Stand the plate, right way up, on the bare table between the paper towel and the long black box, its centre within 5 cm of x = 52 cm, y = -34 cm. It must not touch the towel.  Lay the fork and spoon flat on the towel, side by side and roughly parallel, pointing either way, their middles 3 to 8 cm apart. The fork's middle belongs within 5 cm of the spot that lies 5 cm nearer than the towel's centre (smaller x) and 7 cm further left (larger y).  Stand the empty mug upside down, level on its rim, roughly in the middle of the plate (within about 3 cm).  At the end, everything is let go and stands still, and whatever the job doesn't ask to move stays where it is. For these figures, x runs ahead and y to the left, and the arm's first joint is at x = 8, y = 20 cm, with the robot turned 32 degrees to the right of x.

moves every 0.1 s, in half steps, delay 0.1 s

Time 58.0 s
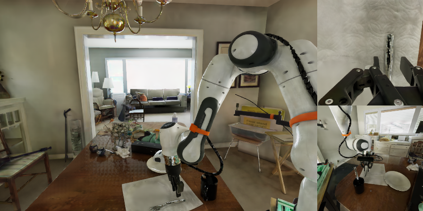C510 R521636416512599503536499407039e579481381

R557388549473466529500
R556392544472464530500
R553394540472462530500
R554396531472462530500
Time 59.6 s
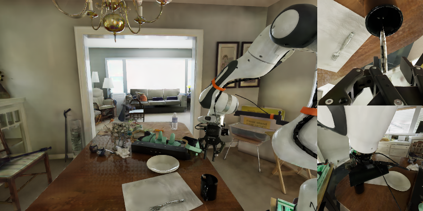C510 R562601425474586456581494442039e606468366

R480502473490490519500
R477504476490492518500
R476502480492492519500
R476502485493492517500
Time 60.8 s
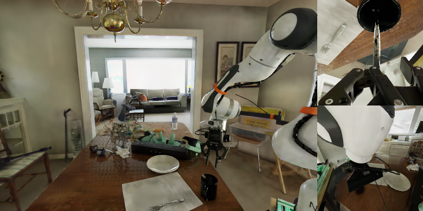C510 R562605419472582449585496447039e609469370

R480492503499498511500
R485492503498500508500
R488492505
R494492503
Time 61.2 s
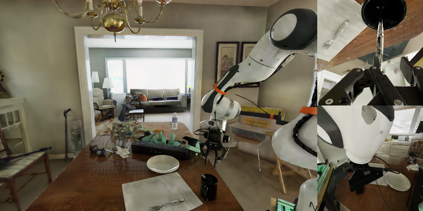C510 R560605419469580449585499448039e609469370

R496494503
R498496499
hold
hold
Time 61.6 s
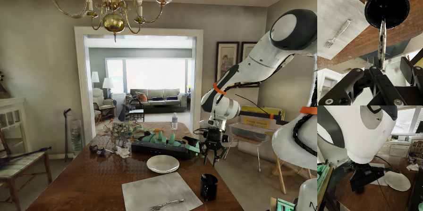C510 R559604419468580449585500448039e609470371

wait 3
R494518494500502500500
R486534488500506500500
R479550480501508498500
R475564475501510498500
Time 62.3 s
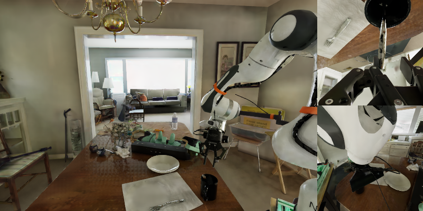C510 R558605419467579448585500447039e610470372

R476564473502510496500
R479560472502508496500
R485550478505506496500
R489544483505506496500
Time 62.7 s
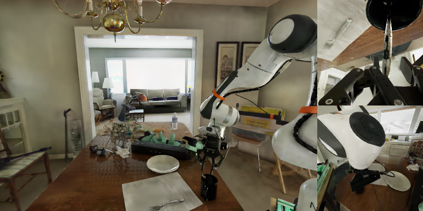C510 R555612415465578448584501445039e611472376

R491538486505504496500
R493534487506504494500
R498528492506504494500
R500522496506504494500e504504505
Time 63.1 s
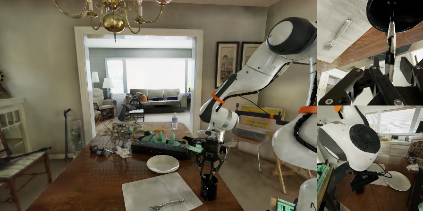C510 R553616413465578448583501445039e612473378

R504518497503504495500e504502502
R504514500505504496500
R504514500505502496461
R506512501506502494461
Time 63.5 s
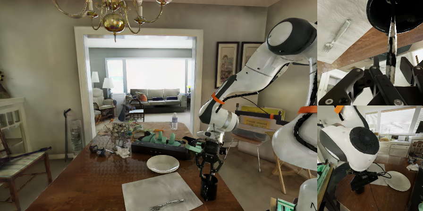C510 R552617412464578449583501444038e612474378

R505510498503502495464
R506508497502500496475
R505504498502498496484
R505504498502498496484
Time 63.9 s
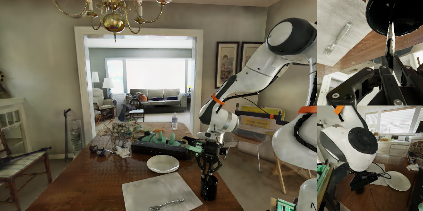C510 R553618412465579450582500443016e612474378

R505504498501498498484
R505504498
R505504498
R505504498
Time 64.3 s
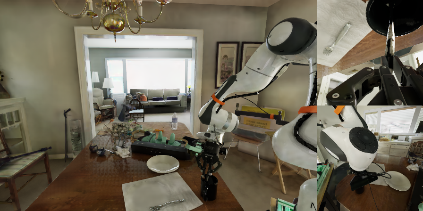C510 R553618412465579450582500443016e612474378

R505504498
R505492496
R503478495
R499450490
R496422486
R493388480
R492362477
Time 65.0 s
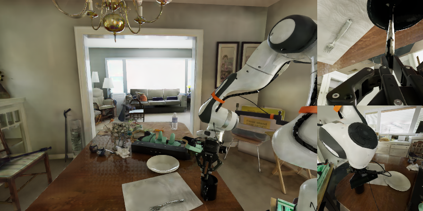C510 R552614412465579450582500443016e610472374

R487362477504500497490
R482370479507500495490
R485406485506498497490
R491438486505498498490
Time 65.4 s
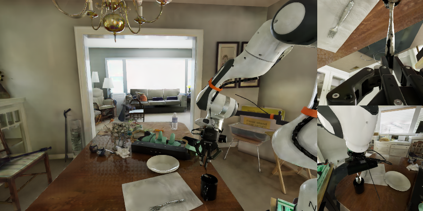C510 R549598410466580450581498442016e600465359

R494464490
R492476489499498506490
R489478492498498508490
R486478492497498510490
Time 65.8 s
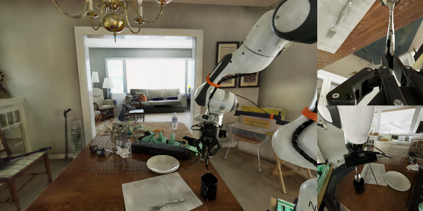C510 R550595409469582452581497442016e595464351

R490478497501498507490
R495482502
R498488504
R498492504
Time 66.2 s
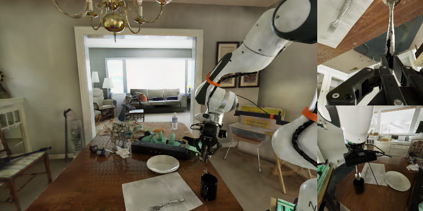C510 R549593408467581451582499442016e594464350

R497496501
hold
hold
hold
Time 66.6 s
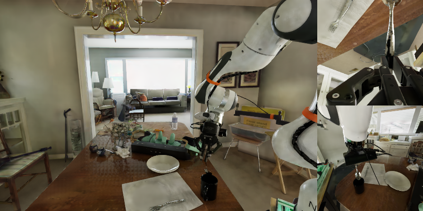C510 R549592408467581452582500443016e593464348

hold
hold
R480500503502504496490
R463498505505508491490
R437506511510514485490
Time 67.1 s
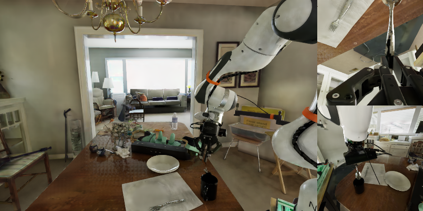C510 R548592408467581452582500443016e593464348

R420516518517520477490
R416524521520520472490
R412530520522522471490
R412534523522524471490
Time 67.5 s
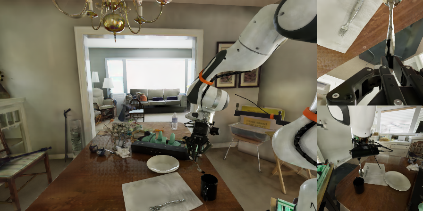C510 R537593409470586459577497436016e591464347

R416538525521522473490
R415544527519522474490
R411550527520524476490
R404552526517524482490
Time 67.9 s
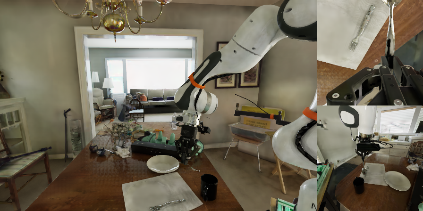C510 R527598412483595473570492429016e591465350

R398560520517524486490
R397568517514524487490e502550640
R403572516514524487490
R409580512515524485490
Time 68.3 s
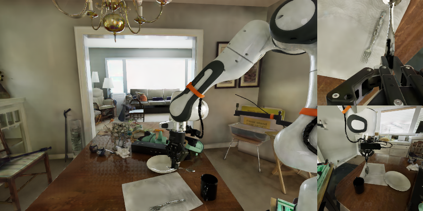C510 R515606414494599485560491420016e593469367

R414586512518524484490
R418586513518524484490
R421590512518524483490
R424594511520522484490
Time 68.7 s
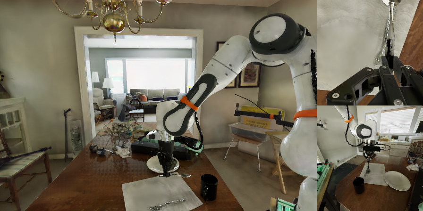C510 R507616415503600493551492414016e586476377

R429594509519522481490
R434600508519522478490
R441602509519522478490
R447596510518518480490
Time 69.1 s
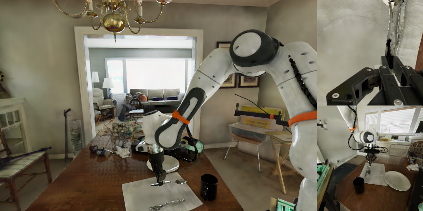C510 R500628416513599501540496409016e574485382

R458594507514514487490
R467592507509510491490
R477580506507506495490
R484568505504502497490
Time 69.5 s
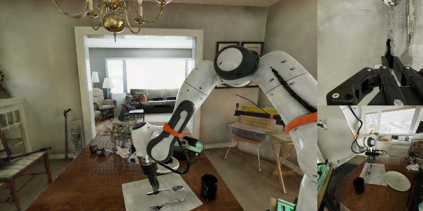C510 R495641416522597506533498406016e564494385

R485554503
R484542500
R485530499
R484522496
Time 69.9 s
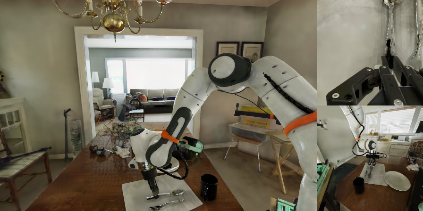C510 R496645417523597506533498406016e562498387

R485518494504500502517
R485518494504500502517
R486518492504500502517
R488516493504500502509
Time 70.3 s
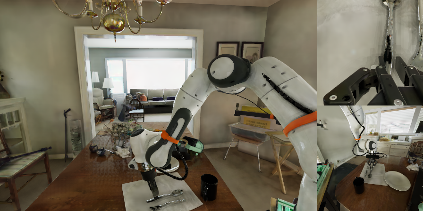C510 R495646418523597506533499406029e561499388

R489512494
R492508498
R496502500
hold
